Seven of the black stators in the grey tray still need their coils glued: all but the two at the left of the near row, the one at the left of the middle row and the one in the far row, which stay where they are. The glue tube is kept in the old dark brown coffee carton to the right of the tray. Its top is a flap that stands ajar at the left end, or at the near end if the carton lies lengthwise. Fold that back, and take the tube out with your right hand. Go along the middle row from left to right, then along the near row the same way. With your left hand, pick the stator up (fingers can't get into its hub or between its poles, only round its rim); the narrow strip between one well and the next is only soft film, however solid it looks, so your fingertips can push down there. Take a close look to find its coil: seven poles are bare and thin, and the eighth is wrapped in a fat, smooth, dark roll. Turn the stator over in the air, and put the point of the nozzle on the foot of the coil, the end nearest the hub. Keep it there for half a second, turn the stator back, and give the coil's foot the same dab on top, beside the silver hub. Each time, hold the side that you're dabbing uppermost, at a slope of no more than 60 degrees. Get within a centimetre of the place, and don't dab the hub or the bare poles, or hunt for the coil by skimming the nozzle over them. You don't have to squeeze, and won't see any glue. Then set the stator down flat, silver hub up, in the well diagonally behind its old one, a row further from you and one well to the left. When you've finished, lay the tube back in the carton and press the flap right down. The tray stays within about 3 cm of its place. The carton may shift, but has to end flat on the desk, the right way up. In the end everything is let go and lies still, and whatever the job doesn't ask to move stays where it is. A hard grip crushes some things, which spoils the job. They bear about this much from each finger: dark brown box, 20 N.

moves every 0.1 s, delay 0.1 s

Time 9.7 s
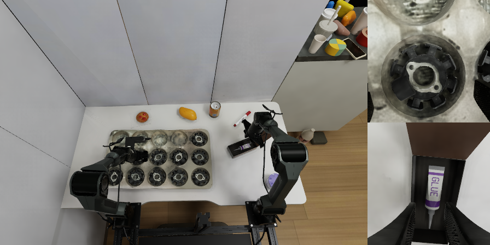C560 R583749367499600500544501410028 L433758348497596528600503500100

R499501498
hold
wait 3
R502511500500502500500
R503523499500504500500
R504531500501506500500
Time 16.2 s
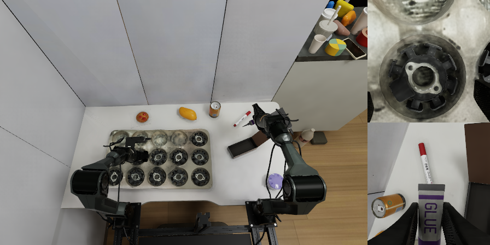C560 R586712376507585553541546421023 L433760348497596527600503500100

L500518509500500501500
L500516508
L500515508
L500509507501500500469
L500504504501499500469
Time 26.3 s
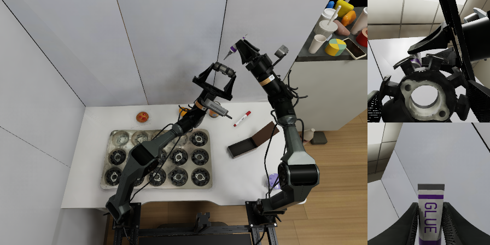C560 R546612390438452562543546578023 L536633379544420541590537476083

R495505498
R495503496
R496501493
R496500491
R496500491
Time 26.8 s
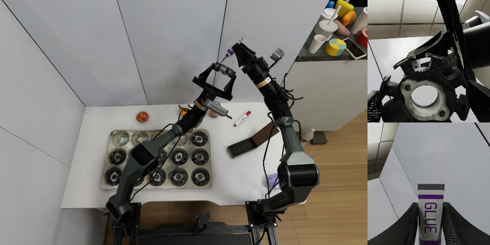C560 R544615390439453563543547577023 L536633379544420541590537476083

R497498492
R498496494
R498496495
R498496495
R498496495
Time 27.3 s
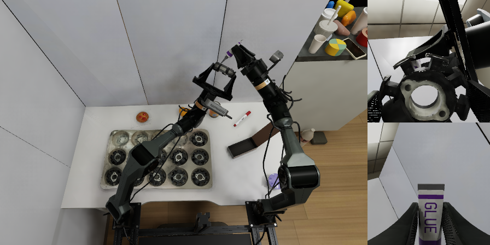C560 R543616389439453563543547577023 L536633379544421541590537476083

R499496495
R499496495
R499497496
R499498497
hold
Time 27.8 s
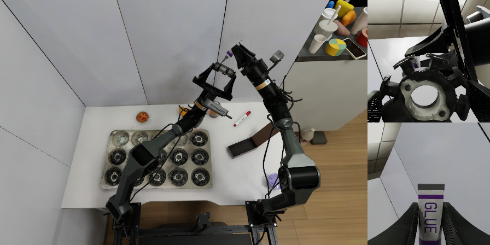C560 R543615388439452563544546577023 L536633379544421541590537476083

hold
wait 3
R505490501505502498490 L498499503496500503490
R510480502511505496490 L497499505491500506490
R508479499514507494490 L493500507485499509490
R506485500514508491490 L488499507482499511490
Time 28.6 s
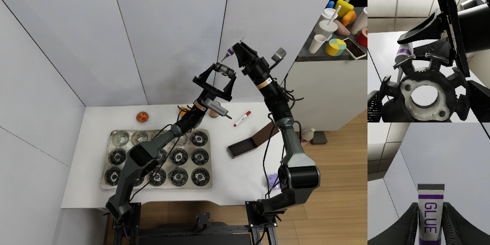C560 R544610386439448559546537581023 L537635381550428549587541473083

R501495497511508490490 L484501503481499511490
R499500495510508490490 L483505501481499511490
R494507490508507490490 L480511498480500511490
R490510484507505489490 L479515496479500511490
R485515478506503489490 L477519492479500511490
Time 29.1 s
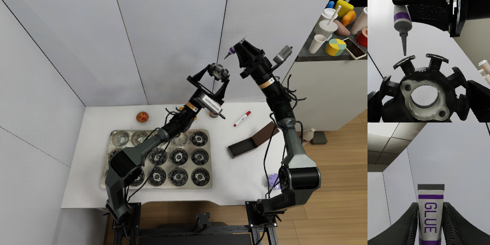C560 R543609382437447557556519581023 L531640382559455567579547461083

R481518475505502489490 L475522489480500510490
R478521474504501490490 L474523486481500509490
R477522475504500491490 L475524485483500509490
R477523476503499491490 L475523483484500508490
R477523477503498492490 L476522482485500507490
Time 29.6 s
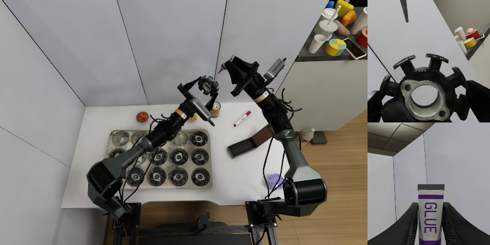C560 R534617369430451552556507582023 L522652375564486575571546447083

R476524478502497492490 L477522482486501506490
R475525478502497492490 L477522481488501506490
R474526479501496492490 L478522480488501506490
R474526480501495492490 L479521480489500506490
R474527481501495493490 L479520480490500506490
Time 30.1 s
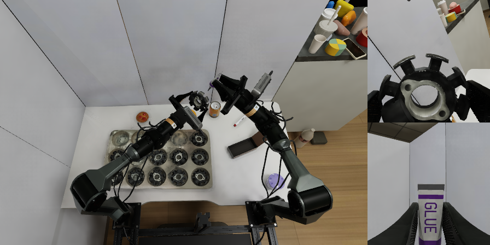C560 R523626359422456546551500586023 L514664367566509575566541437083

R474528482500494493490 L480520480490501505490
R473529483500494493490 L481520479490501505490
R473528484500494493490 L481520480491501505490
R473529484500494493490 L481519480491500504490
R473530485499493493490 L482519481491500504490
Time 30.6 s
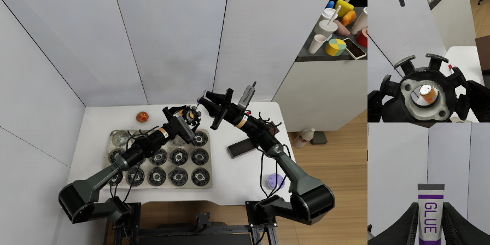C560 R513636350415463537541497591023 L507675357566527570561536429083

R472532487499493493490 L482518481491500503490
R471534489498493492490 L483518481492500504490
R479526495498496494490 L488510489496500502490
R481525496498496494490 L490508490496500501490
R482524497499496494490 L490507491497500502490
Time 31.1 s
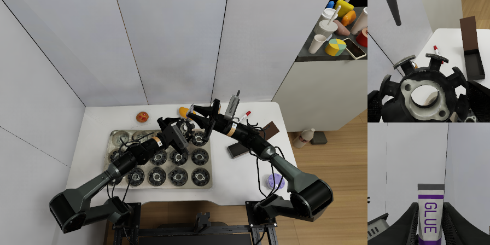C560 R503645343410468529532495595023 L501683349565539565558530424083

R482525497498496494490 L490507491497500502490
R487520499499498495490 L493504495
R488518499499498496490 L494503496499499500490
R489517500499498496490 L494502497499499500490
R489516500499498496490 L495502496499499500490
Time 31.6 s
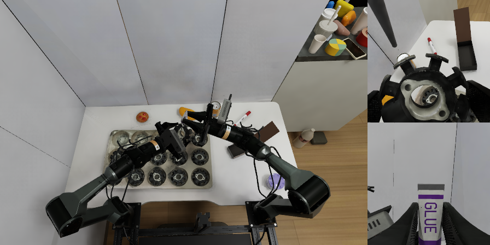C560 R499651341407472525527495596023 L499686345564544563557528423083

R490515500499498497490 L495501497499500500490
R491514500499499497490 L496501497
R491514501499499497490 L496500498500500500490
R492514501499499497490 L496500498
R492513502498499497490 L496500499499499500490
